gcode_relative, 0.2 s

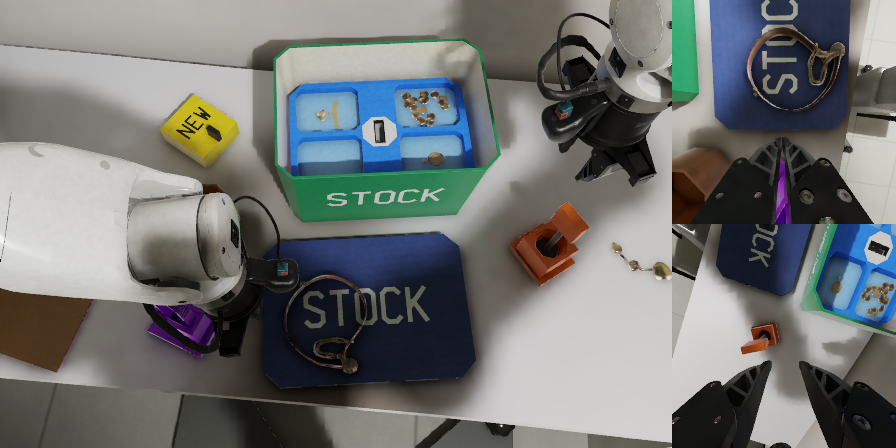R 453 -235 183, 1 1 -100, 90 43 1, 38. L 280 138 51, 2 -14 -99, -99 -15 0, 0. Camera 88 12 787, 39 4 -92, 9 -100 0

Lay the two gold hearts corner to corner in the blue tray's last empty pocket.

T1 G91 G1 X-12.5 Y-40.1 Z-28.9 A-0.3 B0.1 C-4.1 S38.2
